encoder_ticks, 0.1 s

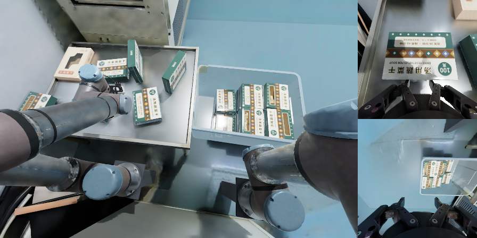R joints 15 -99 107 -108 -62 -70, 371 -684 333, 50 -3 -87, 3 100 -1, 88. L joints 89 -84 137 -143 -77 89, 379 490 28, -1 21 -98, 100 2 0, 61. Camera 73 8 766, 34 10 -94, 13 -99 -6
2220,925,3260,823,1341,1248,88,3065,1094,3610,421,1169,3056,61

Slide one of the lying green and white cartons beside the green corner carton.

2220,925,3260,823,1341,1248,88,3175,1134,3569,395,1167,3169,60
